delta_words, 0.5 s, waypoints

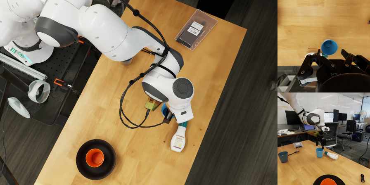R 141 1316 266, 0 100 1, 43 -1 90, 88. Camera 1420, 0 97 25, 100 0 0

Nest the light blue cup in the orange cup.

R left 3 down 37 near 2 tipaway 0
